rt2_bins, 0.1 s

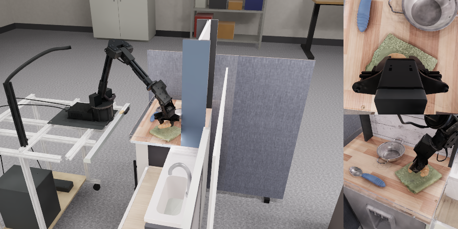R 307 -49 41, -7 48 -87, 99 12 -2, 32. Camera 567 -1086 660, -20 86 -48, 97 23 0

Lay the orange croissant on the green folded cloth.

0 128 128 126 128 128 128 255
